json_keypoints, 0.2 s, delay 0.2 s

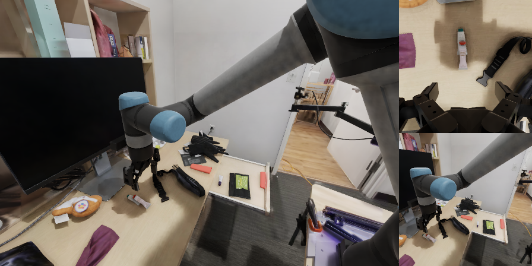R 649 125 131, 0 0 -100, 17 -99 0, 85. Camera 265 376 542, 49 -74 -46, -82 -57 4
{"arm": {"points": [648.0, 125.4, 251.3, 639.6, 176.9, 131.2, 657.5, 73.5, 131.4]}}

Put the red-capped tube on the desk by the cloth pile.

{"arm": {"points": [657.6, 131.0, 232.7, 648.4, 182.5, 112.6, 666.6, 79.1, 112.7]}}
